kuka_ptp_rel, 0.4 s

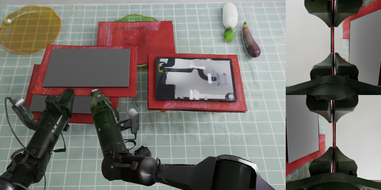R joints 74 118 -75 73 -56 46, 309 141 182, 93 34 -16, 18 -2 98, 3. L joints -13 65 -13 4 -38 -96, 311 219 184, 95 -25 -18, -18 2 -98, 3. Camera -8 1 813, 45 2 -89, 1 -100 -2

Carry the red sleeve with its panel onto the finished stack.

R: PTP_REL {A1 2.11, A2 9.53, A3 -12.11, A4 2.45, A5 -1.79, A6 -3.45}
R: GRIP(0.0)
L: PTP_REL {A1 25.03, A2 8.72, A3 3.00, A4 26.92, A5 -17.50, A6 -8.93}
L: GRIP(0.0)
